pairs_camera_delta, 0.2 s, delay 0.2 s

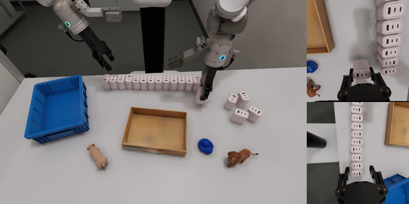R -161 -147 594, 44 60 66, 1 74 -68, 57. L 180 -35 583, 2 62 79, 13 -78 61, 43. Camera 510, -2 -61 -79

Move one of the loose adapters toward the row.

R: position x=+0 y=+0 z=+0 rotation rx=+0.0 ry=-0.1 rz=+0.0 grip=+1 | L: position x=+2 y=+13 z=+19 rotation rx=+0.2 ry=+0.2 rz=-0.2 grip=-11
